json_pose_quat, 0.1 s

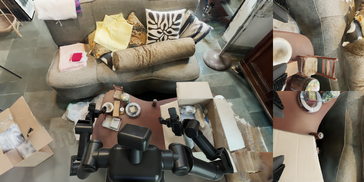R 342 -238 313, 59 15 -79, 26 -97 1, 79. L 461 349 215, 80 -11 -59, -16 -99 -3, 82. Camera -32 -10 1491, 45 2 -89, 3 -100 0
{"right": {"position": [0.342, -0.238, 0.313], "rotation": [0.039, -0.938, -0.125, -0.322], "gripper": 0.079}, "left": {"position": [0.461, 0.349, 0.215], "rotation": [0.023, 0.890, -0.076, 0.450], "gripper": 0.082}}

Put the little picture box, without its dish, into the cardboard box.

{"right": {"position": [0.350, -0.212, 0.305], "rotation": [0.042, -0.939, -0.137, -0.314], "gripper": 0.078}}
